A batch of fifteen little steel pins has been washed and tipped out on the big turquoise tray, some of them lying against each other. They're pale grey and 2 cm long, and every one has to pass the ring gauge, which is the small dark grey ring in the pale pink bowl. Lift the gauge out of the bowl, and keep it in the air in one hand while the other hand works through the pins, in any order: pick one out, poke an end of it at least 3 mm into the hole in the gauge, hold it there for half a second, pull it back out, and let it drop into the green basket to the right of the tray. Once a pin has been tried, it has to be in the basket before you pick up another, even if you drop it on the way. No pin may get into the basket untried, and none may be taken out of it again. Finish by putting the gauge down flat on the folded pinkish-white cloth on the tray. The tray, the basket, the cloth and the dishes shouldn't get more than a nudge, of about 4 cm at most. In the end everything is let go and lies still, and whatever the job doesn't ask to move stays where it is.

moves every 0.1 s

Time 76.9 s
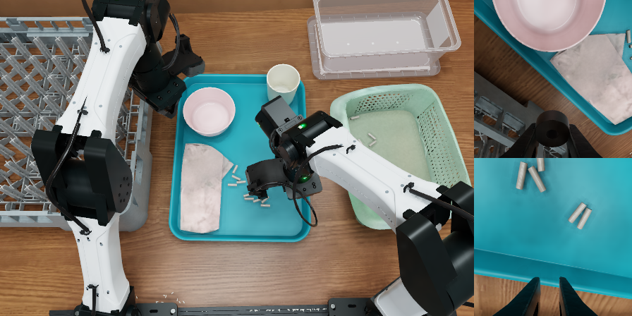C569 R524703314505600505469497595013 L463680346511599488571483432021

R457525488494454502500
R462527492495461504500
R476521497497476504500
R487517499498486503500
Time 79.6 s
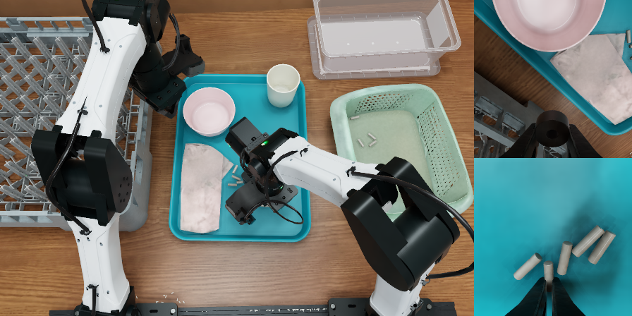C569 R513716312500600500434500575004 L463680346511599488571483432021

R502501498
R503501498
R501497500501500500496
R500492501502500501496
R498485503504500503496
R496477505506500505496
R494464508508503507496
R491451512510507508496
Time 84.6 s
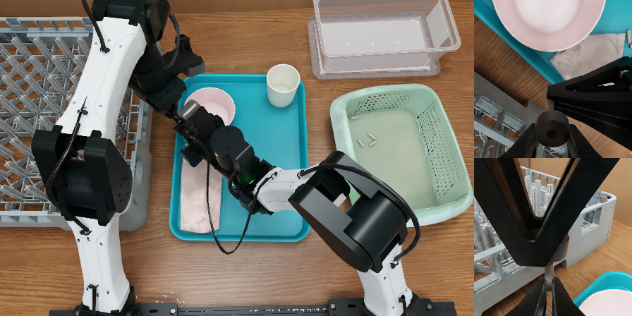C569 R465687346429519568568492573004 L463680346511599488571483432021

R503496500505499496496
R503497500503499497496
R503496500503500498496
R501493500503500499496
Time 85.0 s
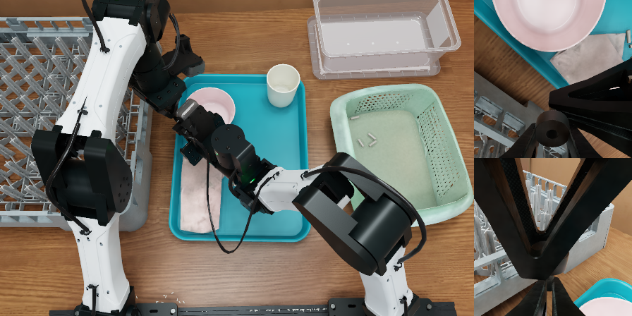C569 R465685346429518568568489573004 L463680346511599488571483432021

R500493500503499500496
R500496500
R500498500
R501498500
R501498500
R501498500
R501498500
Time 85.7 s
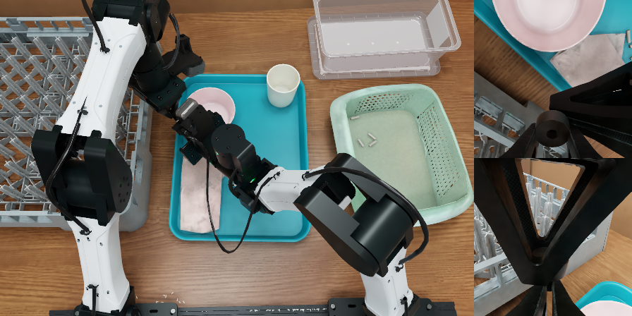C569 R465684346429517568568488573004 L463680346511599488571483432021

hold
hold
hold
hold
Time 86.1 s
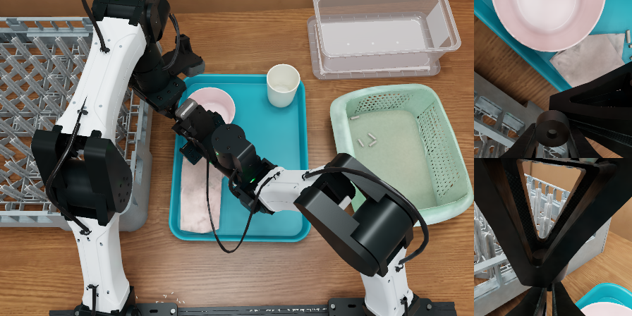C569 R465684346429517568567487573004 L463680346511599488571483432021

hold
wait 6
R500504499498500499496
R501508499497500497496
R502512499496500496496
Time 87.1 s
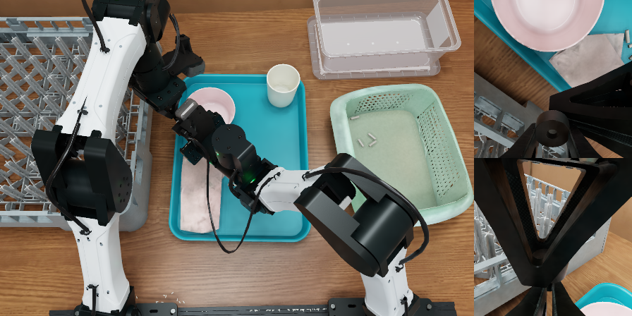C569 R465684346429517568567487573004 L463680345512598487571483432021

R502517498494500494496
R503522497493500493496
R503525497493500492496
R525518497489503492496
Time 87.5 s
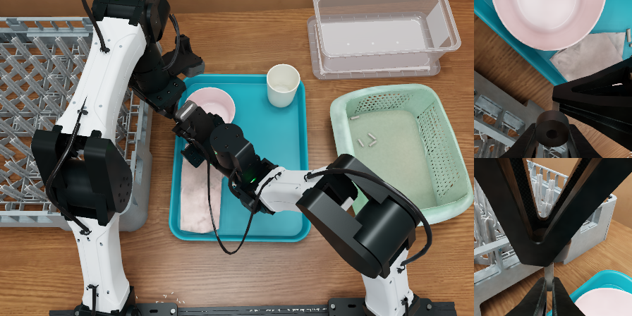C569 R466688345430526567566487574004 L463680345511599487571483432021

R548512498484506491496
R570502500481510491496
R580496503480512493496
R582498500480513493496
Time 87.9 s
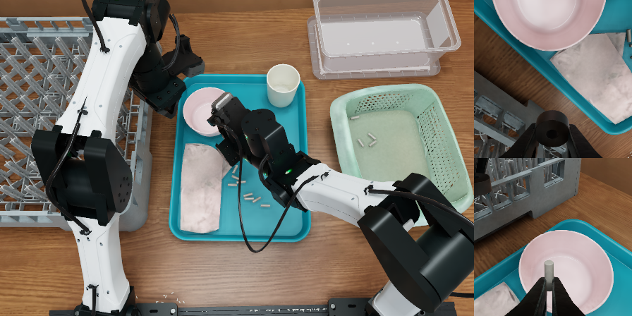C569 R490687345443546568573492568004 L463680346511599488571483432021

R581502497479513493496
R580503496479514492496
R580502496480515492496
R579499498482515492496
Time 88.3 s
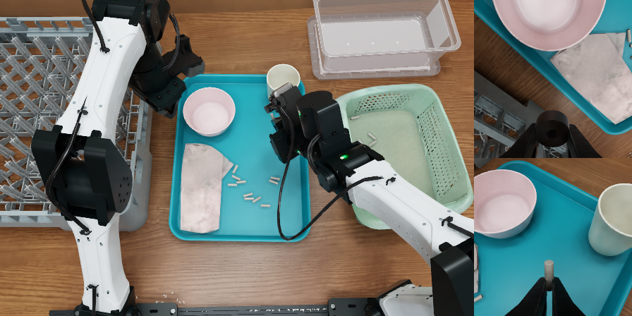C569 R520687342462568562584498554004 L463680346511599488571483432021

R577492503485515491496
R576486506488515491496
R577485506489515490496
R579487505490516489496
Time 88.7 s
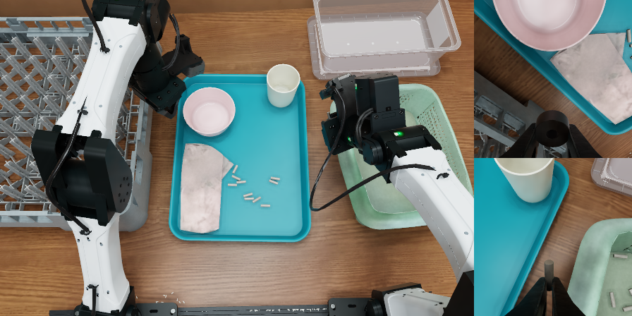C569 R547683342481581555593498536004 L463680346511599488571483432021

R582488505490516487496
R574491504492515487496
R567495504492514487496
R528515498489504490517
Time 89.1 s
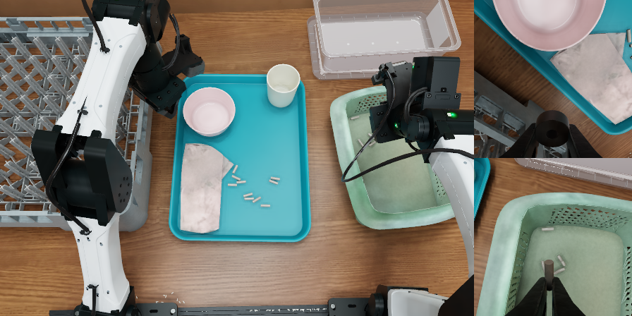C569 R568678342497585553597490521004 L463680346511599488571483432021

R495532493486495494517
R486532493487494496512
R490527492489496498500
R498523492490499498500
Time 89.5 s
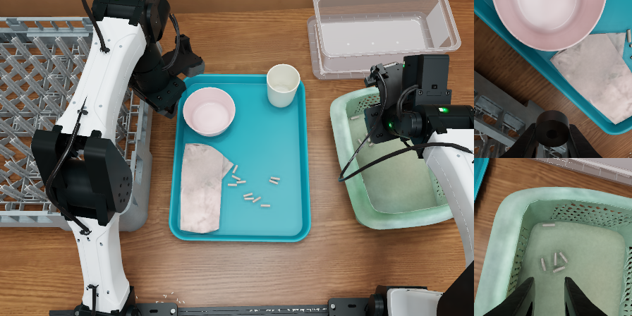C569 R567680342499587550596487524020 L463680346511599488571483432021

R500522492490499498500
R501522492490500498500
R501522493490500498500
R501516495493500499500
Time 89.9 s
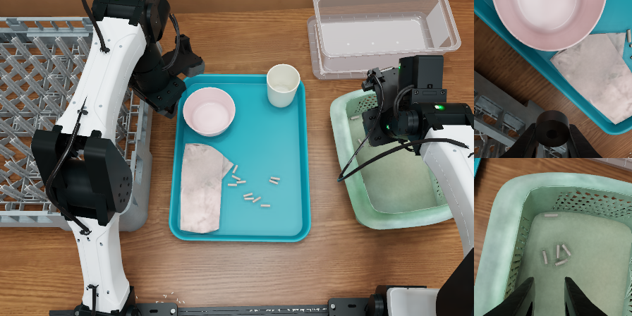C569 R567684341500590544596488525020 L463680346511599488571483432021

R500508497496500499500
R500503499
R500502499
hold
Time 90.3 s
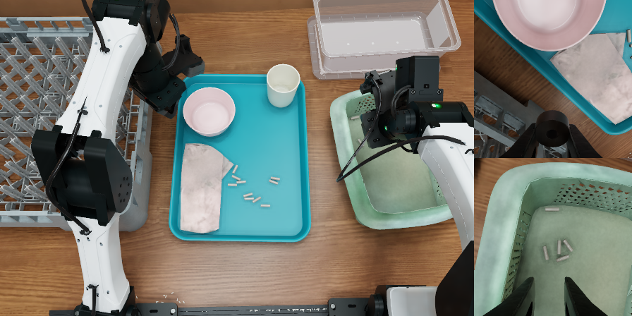C569 R567686340501591542596487525020 L463680346511599488571483432021

hold
hold
R486500492497491497500
R472501482494482493500
R453501472491470489500
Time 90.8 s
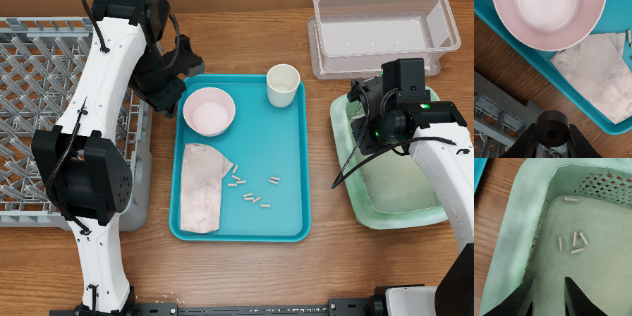C569 R560688335500594535591486538020 L463680346511599488571483432021

R444499467489463486500
R440502464489458487500
R440504468491457489500
R441515472491457491500
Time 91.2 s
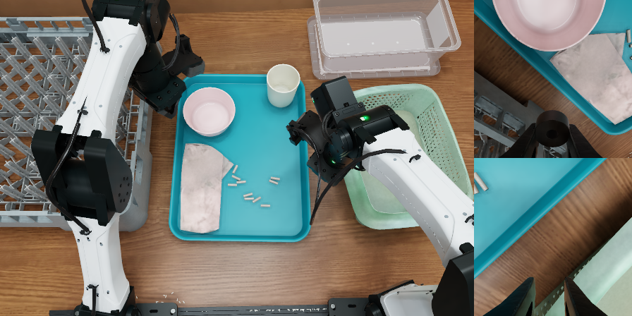C569 R539692321500598518561486578020 L463680346511599488571483432021

R441525471490458493500
R443533470489459496500
R444537468488459498500
R454537476490468500500
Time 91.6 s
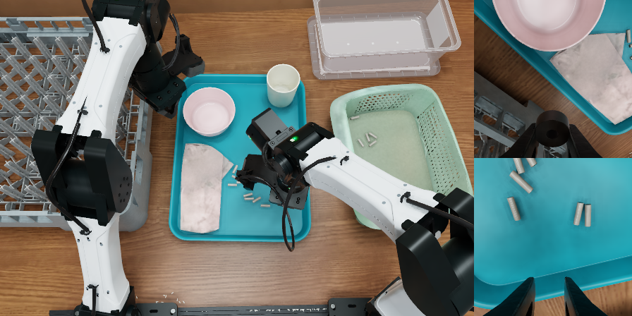C569 R521704310504600505519494598020 L463680346511599488571483432021

R465536481492476502500
R480526490495487503500
R490520493496493503500
R496515495497497503500
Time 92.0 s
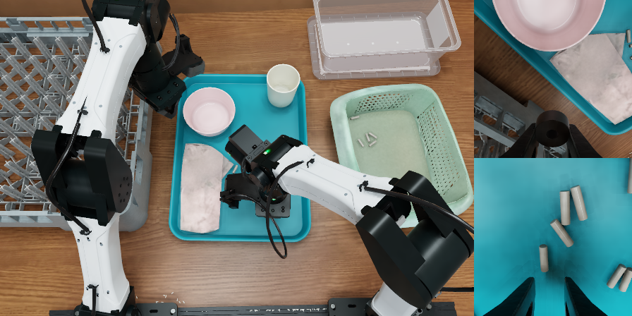C569 R515712307503600502504498600020 L463680346511599488571483432021

R497513495497498502500
R498511495497499502500
R498510496498500502500
R498507496498500502500
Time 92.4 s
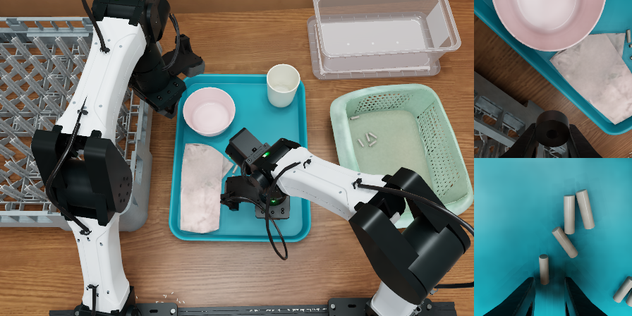C569 R515715307503600501503498600020 L463680346511599488571483432021

R498505496498500502500
R497504496498500502500
R497504496498500502500
R497504496498500502500
R498503496498500502500
